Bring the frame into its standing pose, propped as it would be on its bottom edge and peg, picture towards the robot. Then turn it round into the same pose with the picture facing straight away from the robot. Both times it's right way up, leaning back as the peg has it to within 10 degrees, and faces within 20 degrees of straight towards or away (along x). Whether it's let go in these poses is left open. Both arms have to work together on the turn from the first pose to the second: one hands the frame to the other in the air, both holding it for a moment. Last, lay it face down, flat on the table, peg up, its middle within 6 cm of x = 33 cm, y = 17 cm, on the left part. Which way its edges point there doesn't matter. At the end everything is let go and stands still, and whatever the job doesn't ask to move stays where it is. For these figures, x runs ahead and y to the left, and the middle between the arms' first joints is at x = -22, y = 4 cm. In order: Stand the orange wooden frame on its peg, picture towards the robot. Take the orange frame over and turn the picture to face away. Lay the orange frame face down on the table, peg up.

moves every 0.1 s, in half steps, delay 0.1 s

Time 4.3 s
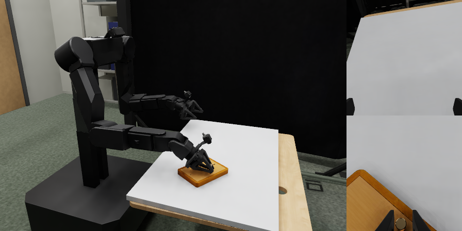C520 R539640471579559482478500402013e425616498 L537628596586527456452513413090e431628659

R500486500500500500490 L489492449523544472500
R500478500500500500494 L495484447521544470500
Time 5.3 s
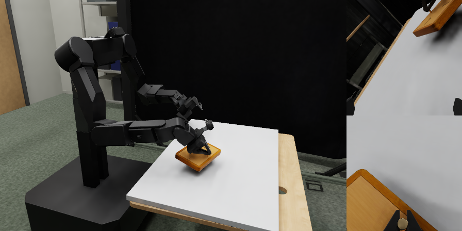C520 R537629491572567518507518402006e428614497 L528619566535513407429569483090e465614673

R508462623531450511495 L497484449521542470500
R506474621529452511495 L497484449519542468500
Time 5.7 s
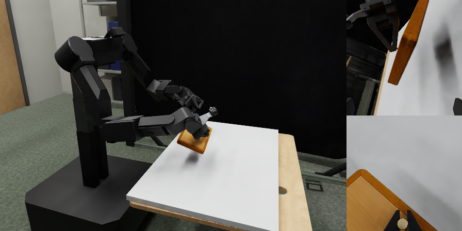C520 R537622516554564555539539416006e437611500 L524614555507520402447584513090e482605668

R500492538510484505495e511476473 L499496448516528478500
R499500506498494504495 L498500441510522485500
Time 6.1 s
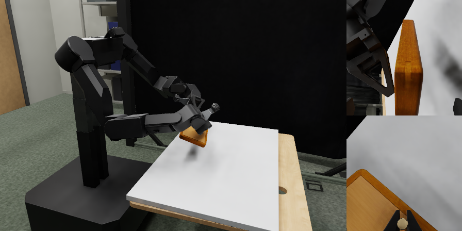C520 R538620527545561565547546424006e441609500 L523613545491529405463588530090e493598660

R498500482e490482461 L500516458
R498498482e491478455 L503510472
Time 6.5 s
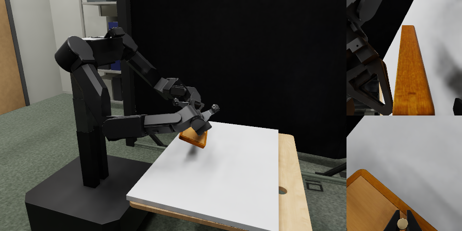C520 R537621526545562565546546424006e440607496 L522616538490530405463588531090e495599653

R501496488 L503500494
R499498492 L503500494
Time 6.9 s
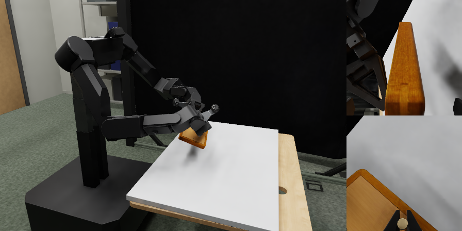C520 R537621524546561565546546424006e439606494 L522616538490530405464588531090e495599653

hold
R502498504
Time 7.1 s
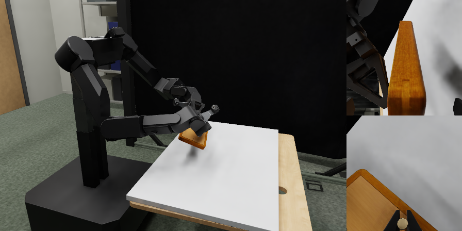C520 R537621524546561564546546424006e439606494 L522616537490530405464588531090e495599652

hold
hold
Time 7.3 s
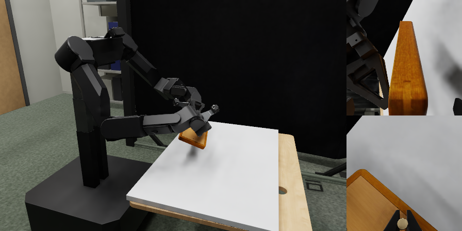C520 R537620524546561564546546424006e439606494 L522616537490530405464588531090e495599652

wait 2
L500500500500500500460
L500500500500500500460
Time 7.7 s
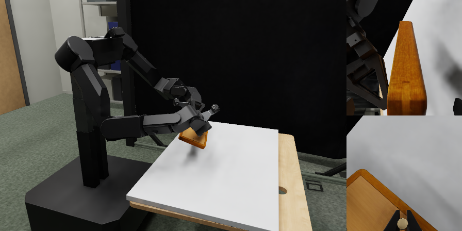C520 R537620524546561564546546424006e439606494 L523616537490530405464588531082e495599652

L500500500500500500460
L500500500500500500460
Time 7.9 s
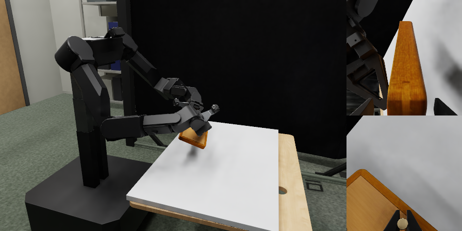C520 R537620524546561564546546424006e439606494 L523616537490530405464588531047e495599652

L500500500500500500461
L500500500500500500478
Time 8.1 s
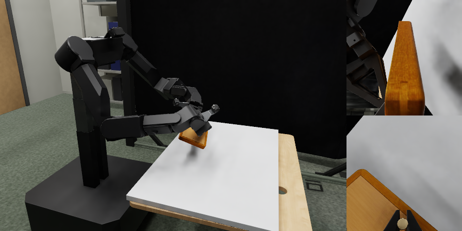C520 R537620524546561564546546424006e439606494 L522616537490530405464588532022e495599652

L500500500498500500479
L500500500498500500479
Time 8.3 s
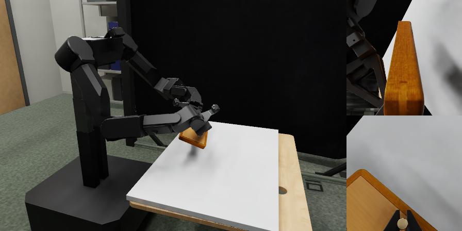C520 R537620524546561564546546424006e440606494 L522616537490530405464588532021e495599652

L500500500500500500479
hold
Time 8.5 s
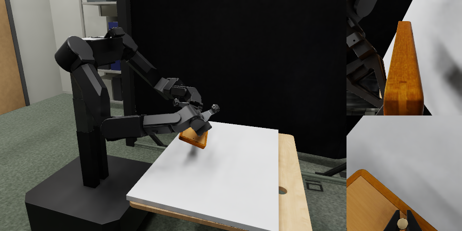C520 R538620524546561564546546424006e440606494 L523616537490530405464588531021e495599652

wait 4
R498502500500500500539
R498502500500500500539
R491492491500500502530
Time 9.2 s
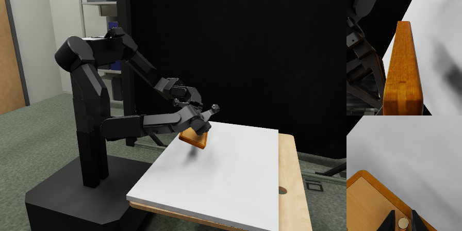C520 R538620524546561564546546424024e440606494 L523616537490530405464588532021e495599652

R484482480500500502510e485484466 L498496500
R476464459e475476447
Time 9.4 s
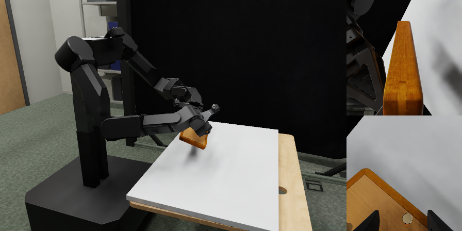C520 R537619524545560566546548425043e439605492 L523616537491531405464588532021e495599652

R468460440492502501500
R488440442495516506500 L502498502501498512490
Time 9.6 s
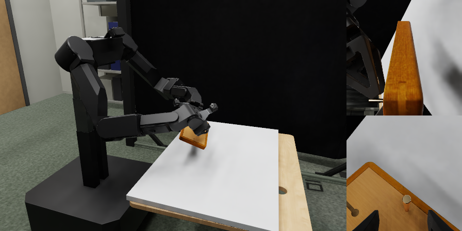C520 R534617519544562565544548424044e437603488 L523616537491531405464588532021e495599652

R505426452499524512500 L504498502502498522490
R523410452498534516500e517444455 L512490501500494538490
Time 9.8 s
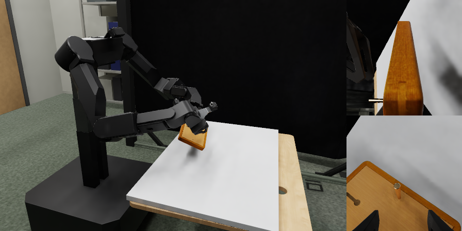C520 R533613514545565562535550421044e435601485 L522617538489532406459585533021e495599652

R534402441498546522500e529424449 L520486502501490552490
R521424448490532521500 L530484501500486560490
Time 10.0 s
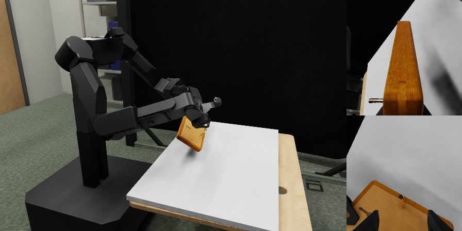C520 R536604509548568556517555418044e438597482 L521617538485531406444576534021e495600651

R521440474495522514500 L534486503501486568490
R511478493497512510500 L534492503503486571490
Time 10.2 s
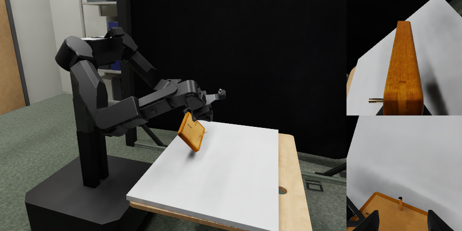C520 R538596503550572548504554416044e441590478 L522617538481528406426560532021e495601648

R506494503e500468476 L536496506503484571490
R501504506e493466471 L532500505503484573490
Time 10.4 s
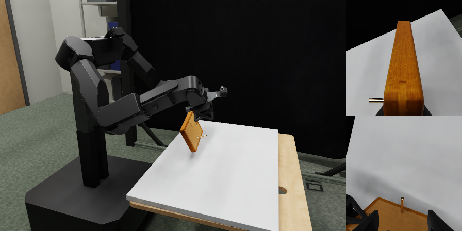C520 R539594503550573547500555416044e442587477 L524616539478525406412537530021e494602645

R495504489492502503500 L527506507502486575490
R497498488 L519520508503486573490
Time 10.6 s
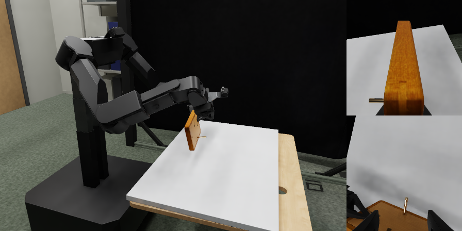C520 R539595503549574547499554416044e442585475 L526615539476520405404513527021e493604641

Re494476481 L517532510505486569490
R500498502e494470477 L505546511504492555490e496504504
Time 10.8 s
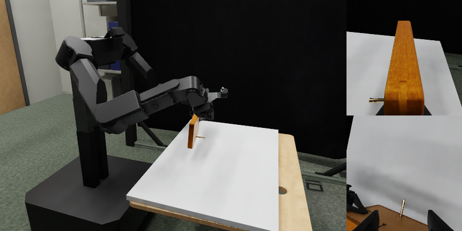C520 R539594503549573547499555416044e441584474 L528614539477514404403488522021e492606638

R495498489492500501500 L497554508506496539490e501498506
R499496494 L495546510506498523490
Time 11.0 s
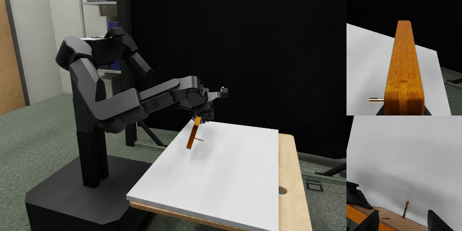C520 R539595503549574546499553415044e441581472 L529618539477510403406471519021e491606638

L503538512503498508490
Re496474481 L503532512
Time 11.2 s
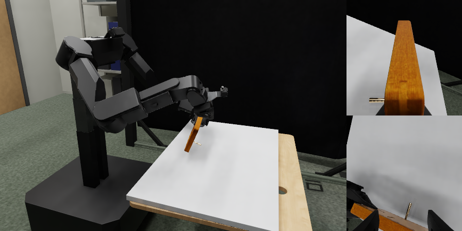C520 R539594503549575545499552415044e441581472 L528621539477510403408465519021e491606638

Re494470479 L505528509
R497504492 L502520504
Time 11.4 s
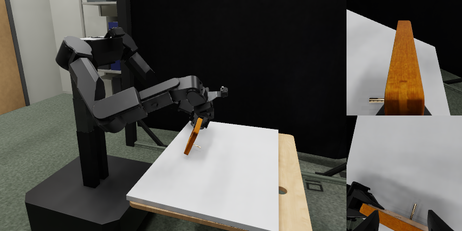C520 R539594503549574546499553415044e441579471 L528625541477511403408464518021e491606638

L502516500
R502502504 L504510498
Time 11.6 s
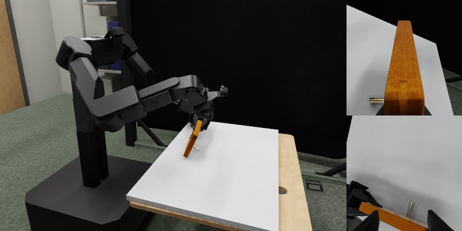C520 R539594502549575545499552415044e440578470 L528628541477512403409464518021e491606637

R502502504e497478488 L506512499
R500502504e497474486 L506512501
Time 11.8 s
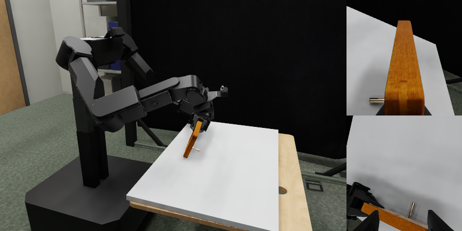C520 R539594503550574546499553415044e440577469 L528629541476510403409464519021e491606636

R497502492 L506512503
R500496496 L504512504e511488507
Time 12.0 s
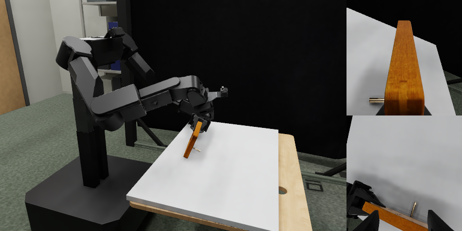C520 R539594503549575545499552415044e440575468 L528629540476509403408464519021e492606636

L504510504e511488507
L501512510
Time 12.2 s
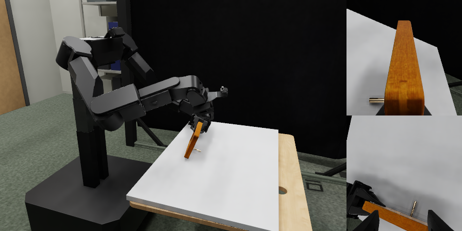C520 R539594502549575545499552415044e440575468 L528629539477508403409464518021e492605635

Re499486492 L503510514
Re497488492 L505510515
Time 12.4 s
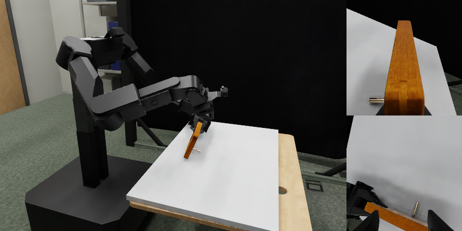C520 R539594503549574546499553415044e440575468 L528629539477509403409464519021e493605636

R499502494 L505510511
L505510509
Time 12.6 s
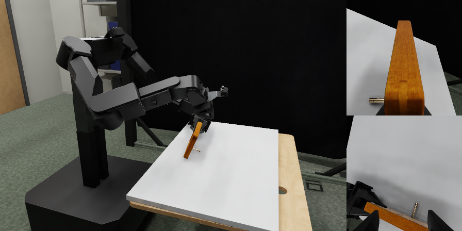C520 R539594503549574545499552415044e440574467 L528629540477509403409464519021e493605636

L501508506
L502508504
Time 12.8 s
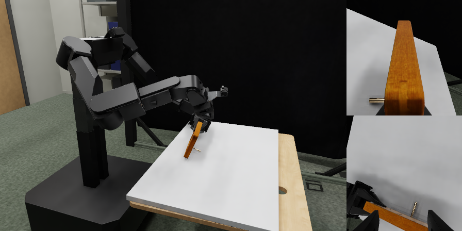C520 R539594503549574545499552415044e440574467 L528629540477509403409464519021e493604636

L502508504
L502506504
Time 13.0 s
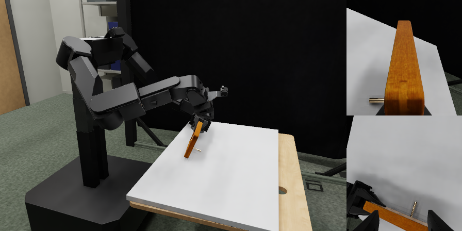C520 R539594503549574545499552415044e440574467 L528629540477509403409464519021e493604636

L500506502
L500506502
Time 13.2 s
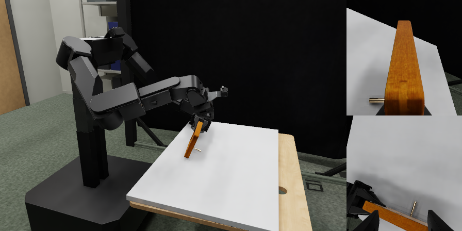C520 R539594503549574545499552415044e440574467 L529629540477509403409464519021e493604636

L500504502
L500504502
L500504502
L500504502
L500504502
L500504502
L500504502
R502498502500500500540 L500498502
R504498504500502502540 L500492502
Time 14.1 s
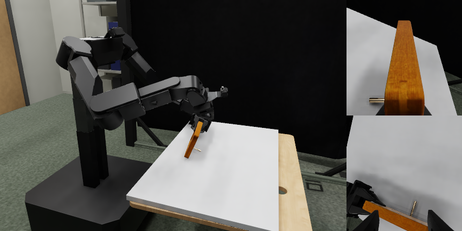C520 R539594503549574545499552415051e440573467 L529629540477509403409464518021e493604636

R511498513502506504532 L498474502
R516496522502508504513 L494458499
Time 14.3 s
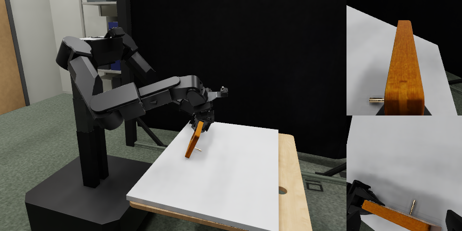C520 R539594502549575544496553415081e440573467 L530629541478511403409463517021e493604637

R523496534499510506505 L486438495494504497490
R529496551499510508500e544484525 L483418486490504495490
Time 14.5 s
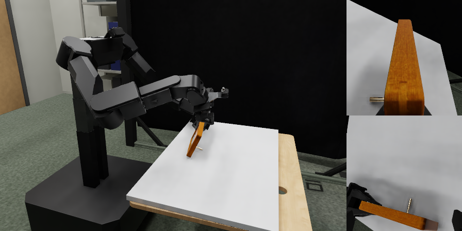C520 R540594501549576542490553416089e441572468 L531628543479514403409460513021e493604640

R532492560501508508500e548482527 L488410483489498487490
R529490551501508508500 L492406483488492479490
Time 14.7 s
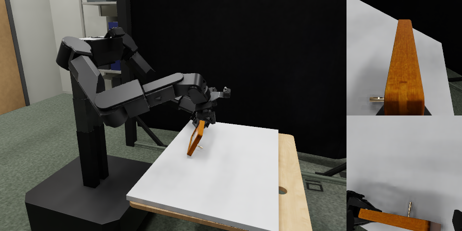C520 R542594505549578539484552416089e445571470 L532626543481518403409460510021e492605642

R529494547501510508500 L497414486493478467490
R530500545501510510500 L509418491496466459490
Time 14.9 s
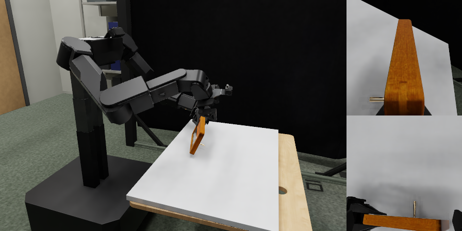C520 R545593508548579537478552417089e449569472 L533624543490523403406466502021e490606646

R530500545501512510500 L505412490495462453490
R532496543499512508500 L508412485497456447490
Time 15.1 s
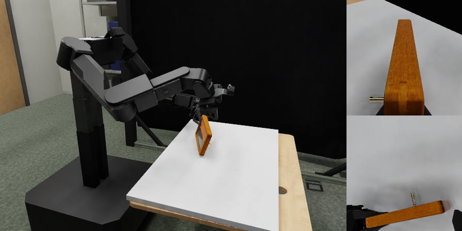C520 R547593511547581535472551419089e452568474 L537623545509530405403480485021e485610649

R532498545499512508500 L504418478497454447490
R530498545501512510500 L495420465497456449490
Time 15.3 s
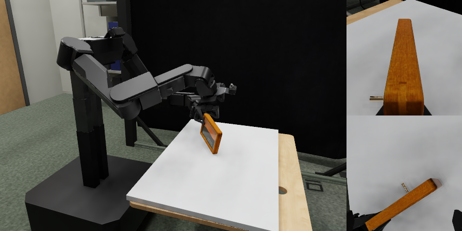C520 R549592514546583533466550421089e456567478 L542622547534534412407500464021e479614650

R531506547501510510500 L499422456497458449490
R536512544499512508500 L501428450497458449490
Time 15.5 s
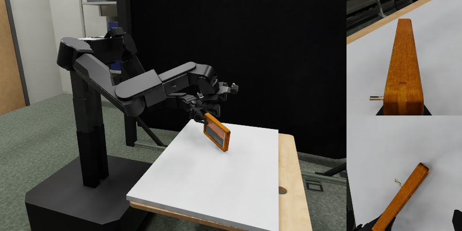C520 R552592517545584531460549423089e460565481 L545621548557532424418520447021e474619646

R536530544499510508500 L500442446496462457490
R536542544501506506500 L498454443496468463490
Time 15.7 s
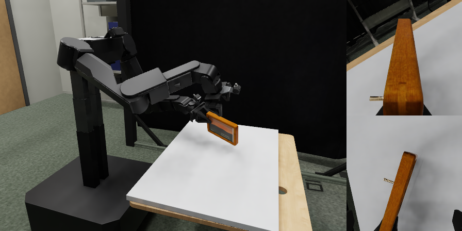C520 R555593520544585529456548424089e464565485 L548617546575522438434537434021e470621640

R534554538 L500474456498478476490
R531562533 L500486464497488488490
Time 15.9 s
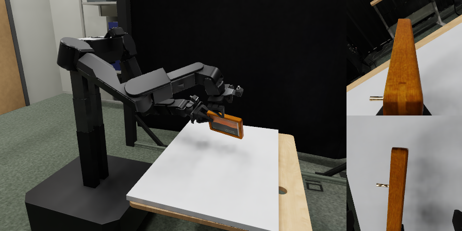C520 R559597523544585528454548425089e467565489 L549615543584514448448546428021e468623633

R525566531 L499474474495496489490
R519570530501500506500 L493468473490504495490
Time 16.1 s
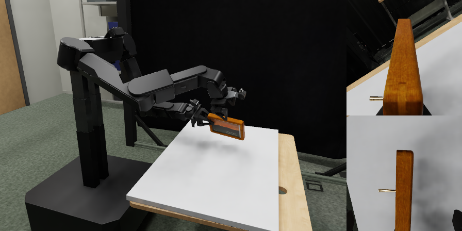C520 R562601524545585527454548425089e469566493 L550618543587513453453549427021e467623630

R513554527 L490460477488504495490e511494491
R510536523 L490458477488504495490e513494493
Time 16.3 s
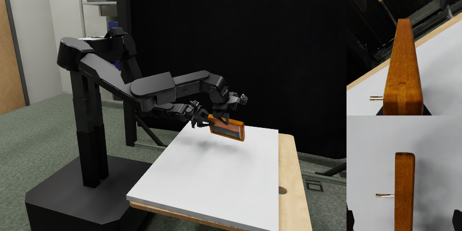C520 R564606526544586527454547425089e470567496 L550619543588513454454549426021e467623630

R504520519 L492458475492506495490
R500514518 L502452484490504495490
